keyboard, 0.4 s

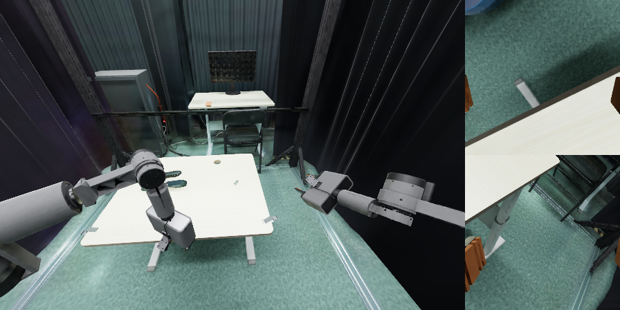R 279 458 459, -25 48 84, 71 -50 50, 68. L -186 530 264, 0 100 -1, -89 1 46, 68. Base. Head 0 36. Camera 648, -1 57 82, 100 2 0

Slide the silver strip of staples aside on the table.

B 18 -8 -0.2
